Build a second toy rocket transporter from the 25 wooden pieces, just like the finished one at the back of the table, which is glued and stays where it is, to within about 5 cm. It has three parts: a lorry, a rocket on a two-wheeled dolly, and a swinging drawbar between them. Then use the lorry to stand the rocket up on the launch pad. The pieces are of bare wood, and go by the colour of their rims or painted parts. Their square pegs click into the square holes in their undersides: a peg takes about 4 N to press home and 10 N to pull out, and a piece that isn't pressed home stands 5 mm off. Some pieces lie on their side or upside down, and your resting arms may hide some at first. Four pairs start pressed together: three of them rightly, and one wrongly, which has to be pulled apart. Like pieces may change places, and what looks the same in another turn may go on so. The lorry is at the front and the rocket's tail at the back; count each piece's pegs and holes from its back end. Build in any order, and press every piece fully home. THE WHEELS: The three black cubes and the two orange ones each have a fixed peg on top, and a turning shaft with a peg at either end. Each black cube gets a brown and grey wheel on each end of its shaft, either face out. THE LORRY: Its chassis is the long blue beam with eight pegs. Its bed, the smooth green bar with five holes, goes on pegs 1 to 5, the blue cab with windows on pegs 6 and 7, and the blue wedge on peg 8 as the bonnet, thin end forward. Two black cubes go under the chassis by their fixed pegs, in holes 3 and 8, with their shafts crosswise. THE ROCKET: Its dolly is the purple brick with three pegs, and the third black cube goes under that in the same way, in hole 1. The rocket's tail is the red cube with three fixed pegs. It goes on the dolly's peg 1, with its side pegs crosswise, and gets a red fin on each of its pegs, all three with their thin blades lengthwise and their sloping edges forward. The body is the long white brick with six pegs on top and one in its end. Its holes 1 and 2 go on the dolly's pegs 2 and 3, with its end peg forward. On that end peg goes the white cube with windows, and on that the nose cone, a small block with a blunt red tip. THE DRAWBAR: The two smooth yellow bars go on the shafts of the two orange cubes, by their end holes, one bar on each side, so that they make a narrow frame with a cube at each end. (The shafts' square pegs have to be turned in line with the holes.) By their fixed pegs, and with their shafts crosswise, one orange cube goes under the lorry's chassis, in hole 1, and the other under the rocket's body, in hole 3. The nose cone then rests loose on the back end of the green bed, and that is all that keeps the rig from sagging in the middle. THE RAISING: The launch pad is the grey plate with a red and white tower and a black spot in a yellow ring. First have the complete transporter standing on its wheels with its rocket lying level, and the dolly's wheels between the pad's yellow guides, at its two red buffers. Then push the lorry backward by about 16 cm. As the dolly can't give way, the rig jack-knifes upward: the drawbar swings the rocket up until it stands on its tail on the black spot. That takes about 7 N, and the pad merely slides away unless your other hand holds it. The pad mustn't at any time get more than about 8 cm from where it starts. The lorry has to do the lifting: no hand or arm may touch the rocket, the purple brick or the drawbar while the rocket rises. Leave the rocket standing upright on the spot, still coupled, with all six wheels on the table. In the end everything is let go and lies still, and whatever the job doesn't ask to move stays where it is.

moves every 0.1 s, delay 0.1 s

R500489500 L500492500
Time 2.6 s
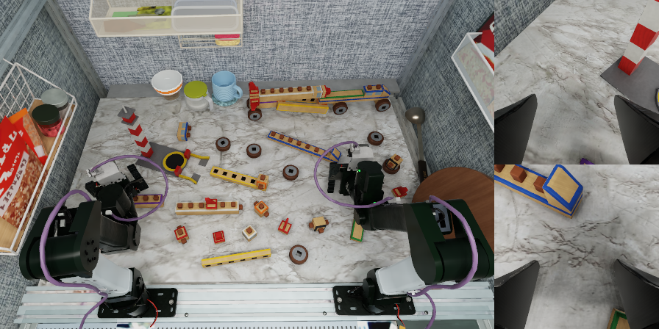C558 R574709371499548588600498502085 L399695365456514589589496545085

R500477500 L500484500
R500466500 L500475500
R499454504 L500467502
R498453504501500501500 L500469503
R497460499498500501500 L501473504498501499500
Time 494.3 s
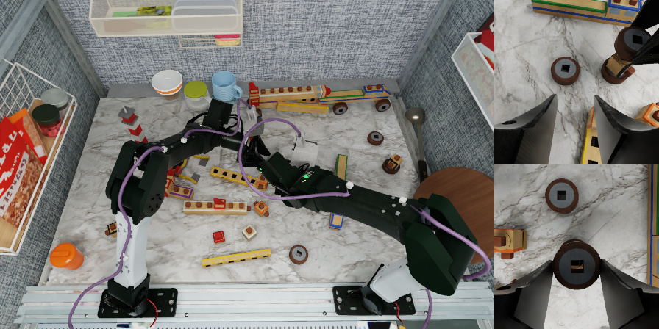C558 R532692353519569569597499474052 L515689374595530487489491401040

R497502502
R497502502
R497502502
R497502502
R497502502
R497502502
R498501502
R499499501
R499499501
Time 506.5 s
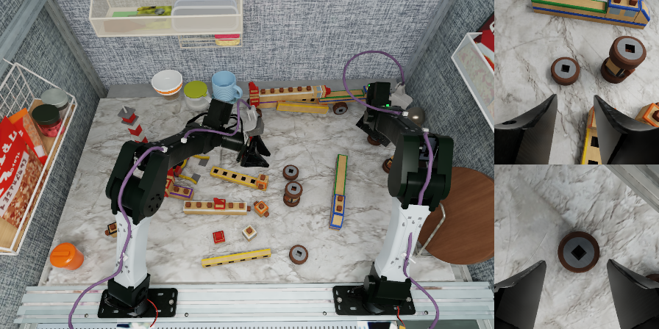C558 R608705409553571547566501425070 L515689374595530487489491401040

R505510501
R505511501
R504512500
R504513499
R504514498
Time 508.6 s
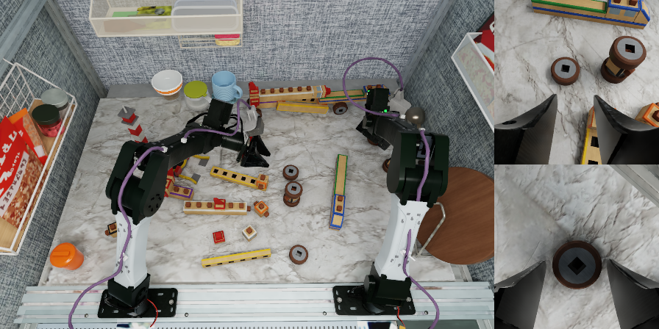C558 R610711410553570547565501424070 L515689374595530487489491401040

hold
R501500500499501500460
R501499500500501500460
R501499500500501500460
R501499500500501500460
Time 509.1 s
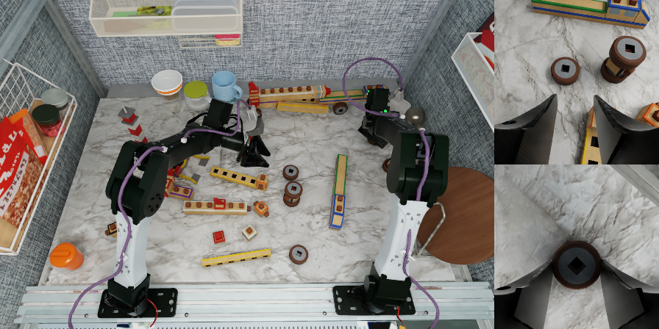C558 R610712410554570547565501424052 L515689374595530487489491401040

R501499500500501500460
R501499500500501500460
R501485499 L512498505502498501500
R501472498 L524497510505495503500
R501467491499507502490 L537495517507492503500
R502463486499512503490 L546495522509490503500
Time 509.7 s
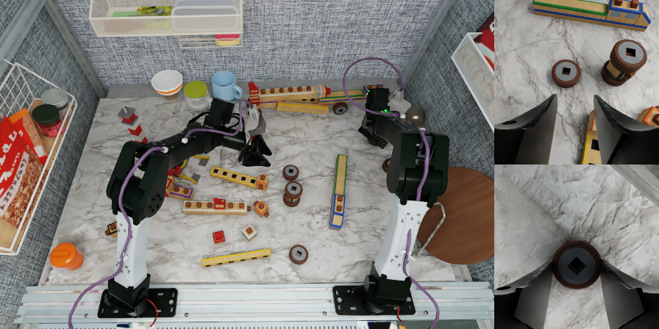C558 R610711410553571545565500424052 L517688375595530488490492401040

R502463487501514503490 L540501523508489503500
R502463483502517503490 L537507527507486503500
R502463479502519503490 L536508530506484502500
R502463481503518503490 L533506530506485501500
R503459480504520502490 L538502530507485499500
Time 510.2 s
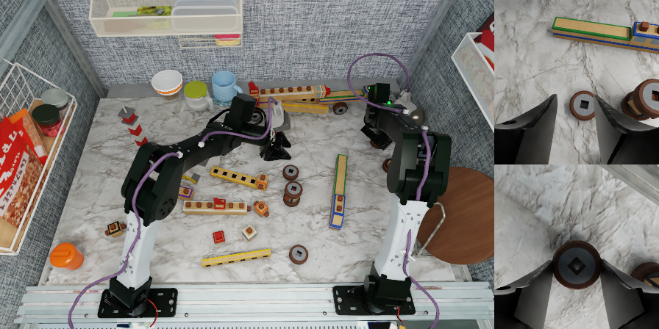C558 R611709404556576532553497415052 L532685380595533499498501400040

R503457478504521501490 L541500529507484498500
R503458480505519500490 L536499528507484497500
R504457476504521499490 L538499529506484495500
R504456472504523498490 L539498530506483494500
R504459478504519498490 L530498528505485494500
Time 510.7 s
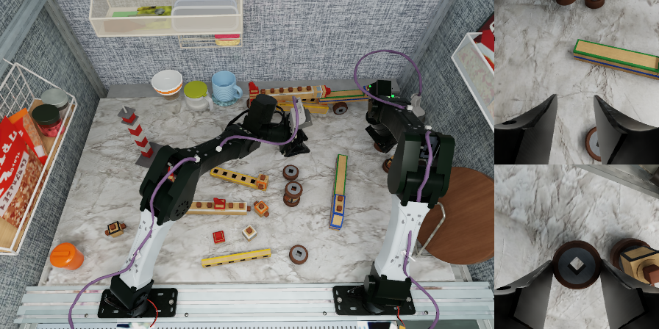C558 R611704397560578519534497406052 L546684386595530512510507401040

R504458475504520496490 L530498527505485493500
R504458472503520495490 L530498525504485492500
R504456470503521494490 L534493529505484490500
R504455470504520494490 L536494527505485489500
R503460476504515494490 L525497520504487491500
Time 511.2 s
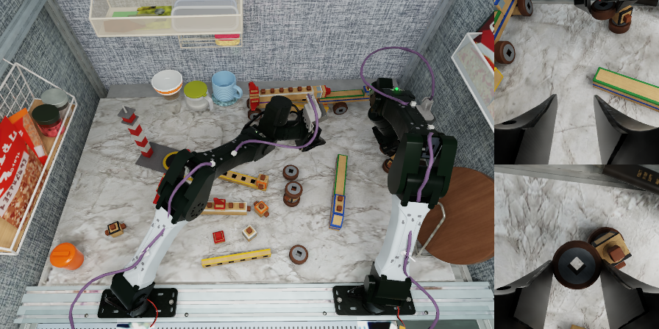C558 R613699390565576505511497401052 L558683392594522524523510403040

R503461477503513494490 L522497519503488491500
R502462480503512494490 L518497519502488491500
R502464482503510494490 L517494520503489491500
R504470482503509494490 L513502516503491493500
R504476482502508495490 L508508511502493495500
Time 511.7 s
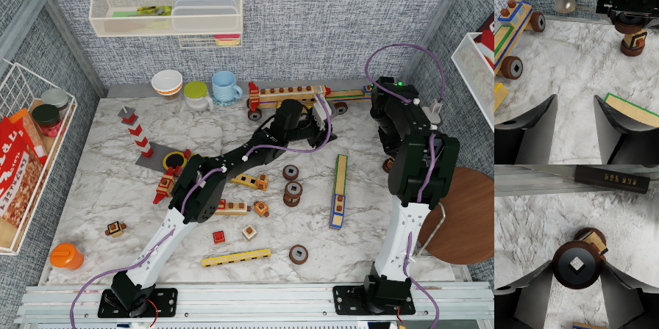C558 R614694385567574497496499400052 L566683396594515532531509405040

R504479483502507495490 L506510509502494496500
R503479485501505495490 L505508509502494496500
R503483486501503496490 L504504508502495496500
R503486487500502496490 L504502507502495497500
R503489487500501497490 L504501507502495497500
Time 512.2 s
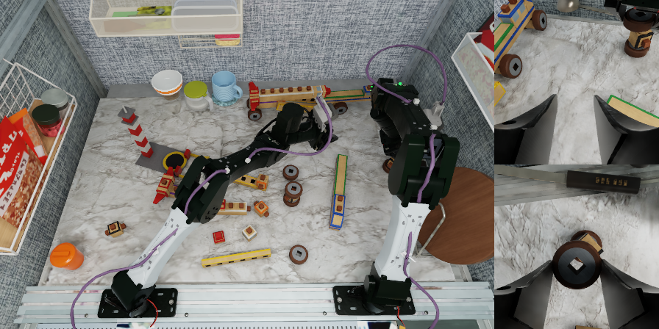C558 R615694383569572493491500400052 L567685397593514534533509406040

R504488490501501497490 L503501506502495497500
R504486492502501497490 L503500506502495497500
R504486492 L503500506503496497500
R503486491 L503501506502496497500
R503487491 L503501506502496497500
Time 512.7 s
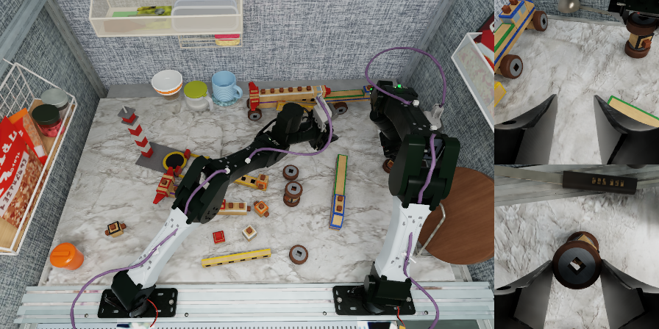C558 R615695382569572493491500400052 L567685397593513534533509406040

R503487491 L503502506502496498500
R503487491 L503502506502496498500
R503487491 L503502506502496498500
R503487491 L503502506502496498500
R502487492 L503502506502496498500
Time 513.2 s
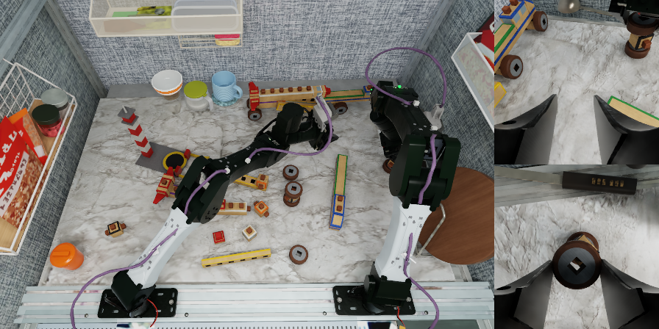C558 R615695381569572493490500400052 L567685398593513534533509406040

R501487495 L503502505502496498500
R500490497 L502501504502497498500
R499495497 L501498502501498498500
R499497497 L500496502
R499497497 L500497502
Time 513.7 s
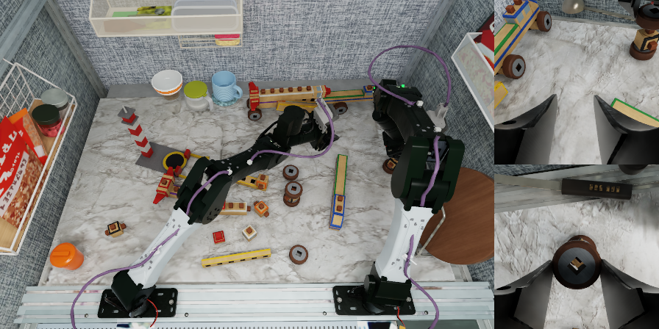C558 R616692381570571494490502401052 L567686398592511537536510407040

R499497497 L500498502
R499497497
R499497497 L500498501
R499497497
R499498498
R499498499
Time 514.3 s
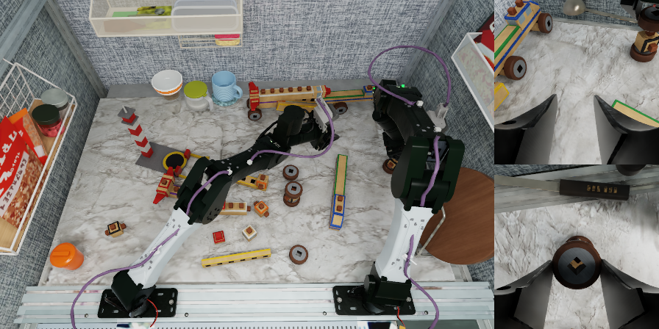C558 R616692380570571493490501401052 L568686399592511537536510407040

R498498500
R498498500
R498498500
R498498500
R498498501
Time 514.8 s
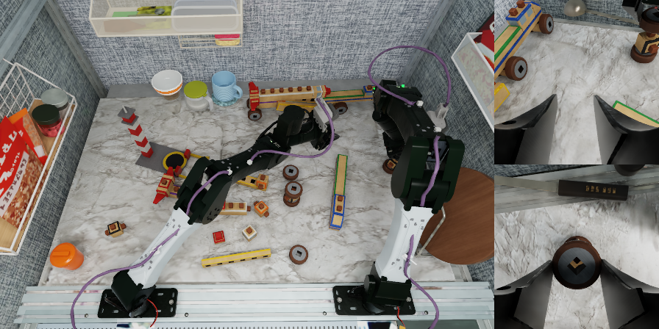C558 R616692380571571493489501401052 L568685399592510538537510407040

R499498501
R500498501
R500498501
R499498501
R499498501
R499498501
R500498501
R500498501
R500498501
R501500501
R503502501502500500490
R503504501
R502507501
R502508502
R502510503
R502508503
